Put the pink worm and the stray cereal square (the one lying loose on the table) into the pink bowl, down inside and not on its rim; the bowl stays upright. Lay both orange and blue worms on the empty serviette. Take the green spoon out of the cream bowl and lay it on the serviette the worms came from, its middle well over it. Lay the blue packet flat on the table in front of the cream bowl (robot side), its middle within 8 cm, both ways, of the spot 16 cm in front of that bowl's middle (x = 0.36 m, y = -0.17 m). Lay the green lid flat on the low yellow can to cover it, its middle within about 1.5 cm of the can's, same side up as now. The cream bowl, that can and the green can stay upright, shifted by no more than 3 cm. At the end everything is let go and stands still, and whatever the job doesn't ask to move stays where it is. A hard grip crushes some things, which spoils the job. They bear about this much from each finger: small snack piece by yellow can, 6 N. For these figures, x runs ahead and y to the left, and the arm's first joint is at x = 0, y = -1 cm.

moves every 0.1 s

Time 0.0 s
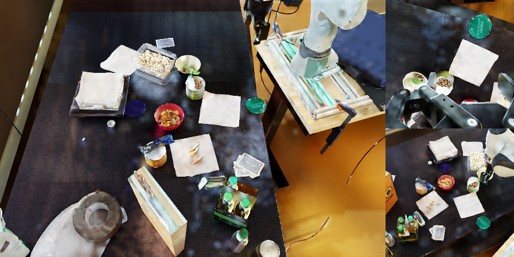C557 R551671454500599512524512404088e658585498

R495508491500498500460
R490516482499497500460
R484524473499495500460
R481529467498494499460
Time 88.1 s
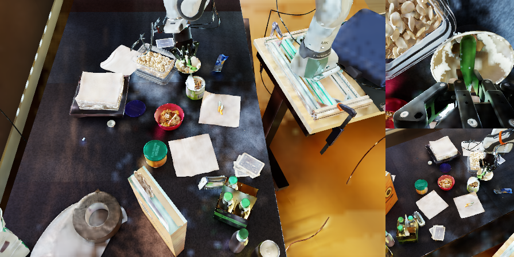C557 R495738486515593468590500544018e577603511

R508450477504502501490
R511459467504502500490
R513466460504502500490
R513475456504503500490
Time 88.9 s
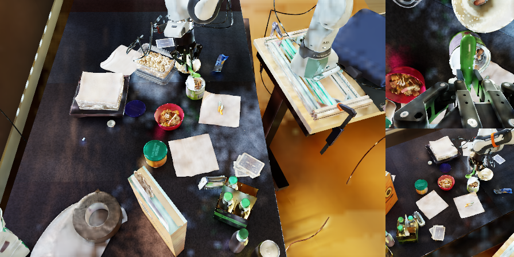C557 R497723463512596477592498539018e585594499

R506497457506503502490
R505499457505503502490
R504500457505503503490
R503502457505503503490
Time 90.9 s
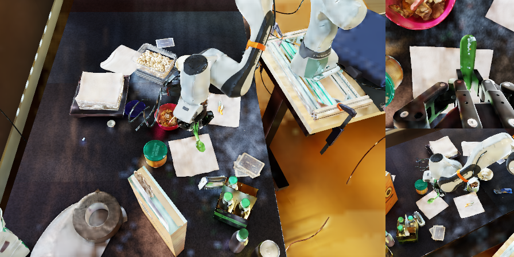C557 R502737396499600502597500526018e574609466

R492529468507503500490
R492524478505503500490
R492523484505503500490
R491521489504502500490
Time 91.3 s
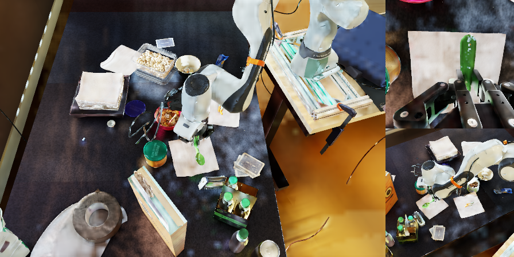C557 R502744388498600505597500524018e572616459

R492519492504502500490
R493519495504502500490
R494518497504502499490
R495516499503501499490
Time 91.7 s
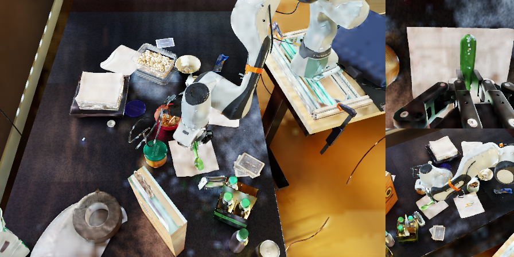C557 R502748387498600507597501523018e571619456

R495514500503501499490
R495513501
R495513501
R496511501
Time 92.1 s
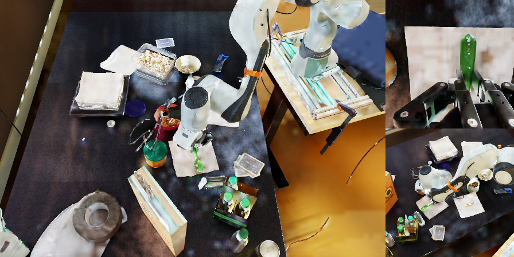C557 R501751386498600508597500523018e570622455

R496510501
R496508501
R495507501
R495506501
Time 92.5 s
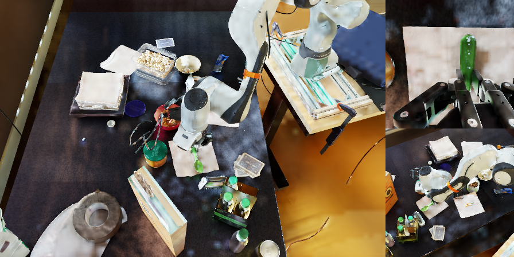C557 R501753386498600508597500523018e569623455

R496505501
R496505501
R496504500
R497504500
R498503501
hold
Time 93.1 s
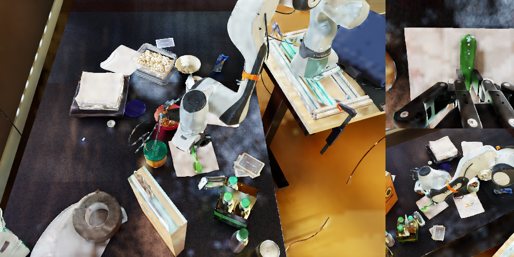C557 R500754386498600509598500522018e569624454

hold
hold
hold
hold
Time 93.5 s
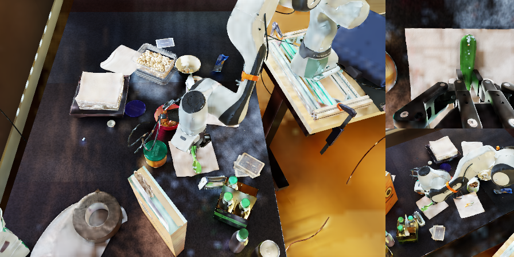C557 R500754386498600510598499522018e569624454

hold
hold
R501499500500500500528
R501499500500500500528
R501489500500500500528
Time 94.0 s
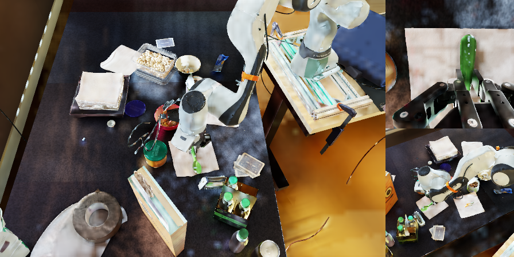C557 R500754386498600510598499522024e569624454

R501479501500500500527
R502466502500500500518
R504456503500500500509
R511452507
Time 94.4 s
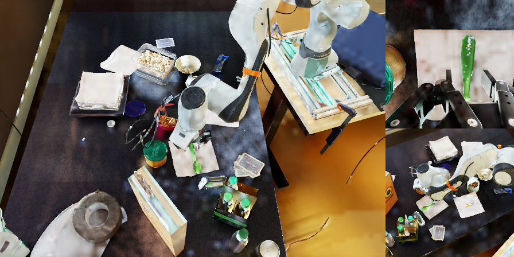C557 R499748386497599511598500522047e570622455

R519453512
R527458518
R533461523498501497500
R536464526498501497500
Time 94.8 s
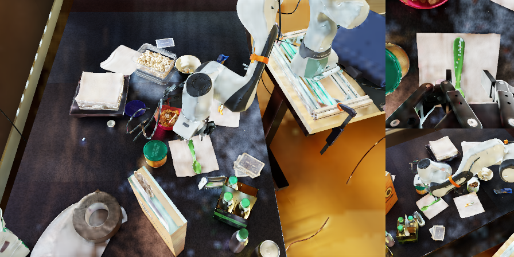C557 R502735389496599511598501522047e575612458

R538465528498501497500
R538467527498500498500
R537469526
R529478520
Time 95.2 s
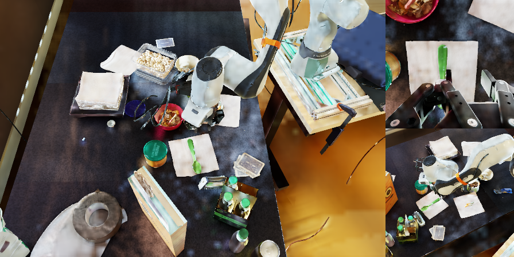C557 R509726395497599512598501521047e582603463

R522487514498500498500
R515494508497499498500
R511498504497499498500
R509500502497499498500
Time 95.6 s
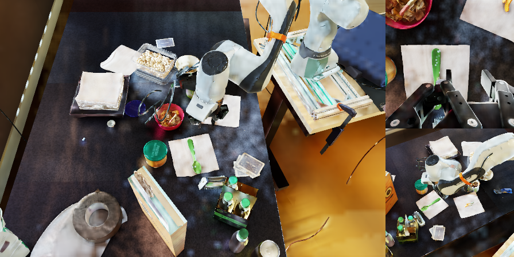C557 R512724397497599512598501521047e585600465

R508499501497499498500
R506498501497499499500
R503497501
R502497500
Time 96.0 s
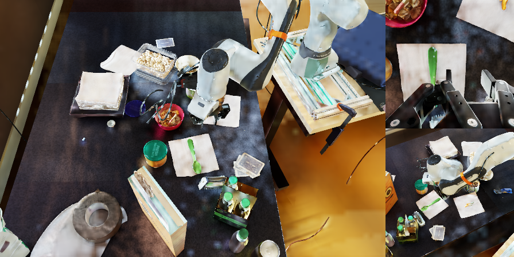C557 R514724398498599510598500521047e585599466

hold
hold
hold
R499502499
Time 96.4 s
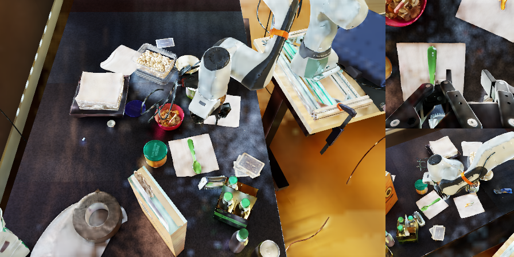C557 R514723398498600510598500522047e586598467

R498502499
R498502499
R498502499
R498501499
R498501499
R498501499
R498501499
R498501499
R498501499
R498501499
R498501499
R498501499
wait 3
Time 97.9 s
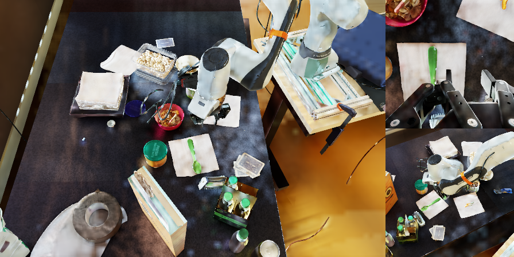C557 R514724397498600509598500522047e585599467

done
